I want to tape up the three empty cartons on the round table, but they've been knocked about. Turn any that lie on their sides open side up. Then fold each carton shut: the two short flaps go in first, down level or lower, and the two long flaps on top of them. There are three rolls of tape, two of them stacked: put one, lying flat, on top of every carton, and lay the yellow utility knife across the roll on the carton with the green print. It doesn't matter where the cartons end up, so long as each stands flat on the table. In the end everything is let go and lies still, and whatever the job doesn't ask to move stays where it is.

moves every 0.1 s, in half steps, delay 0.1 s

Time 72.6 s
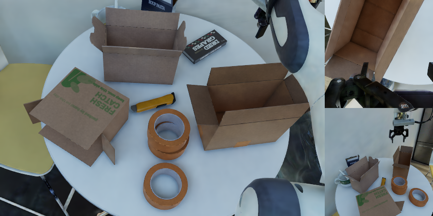C559 R583639379502600496443505582087e561590266

hold
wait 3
R511504491500484500500
R525508486502468501500
R537512480502456501500
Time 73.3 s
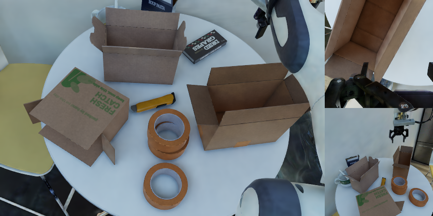C559 R584639378502600495439505579087e562590265

R543514482503452502500
R543516482504450501500
R539516484506448502500
R539516484506446502500
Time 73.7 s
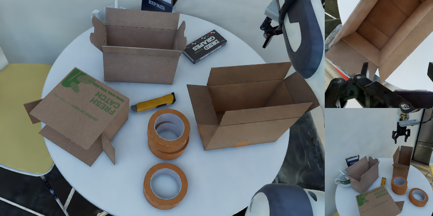C559 R590641375502600495422505562087e563588262

R537516483506446502500
R539516484506446502500
R538516485506448505500
R538514485506448505500
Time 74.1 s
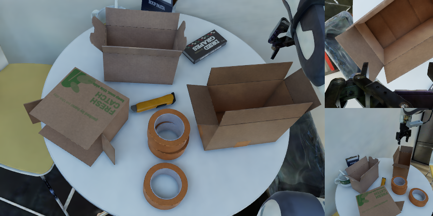C559 R597644372502600496408503538087e565586259

R537514487506448505500
R535514489508448506500
R533514489508448506500
R533514489508448506500
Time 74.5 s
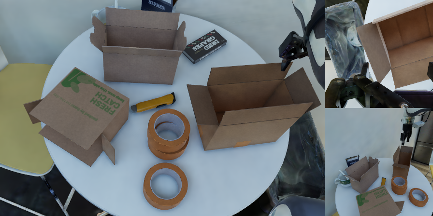C559 R604646368502600496401502511087e566585257

R534514490508448506500
R525540493508458506500
R516564499509470504500
R505566504508482503500
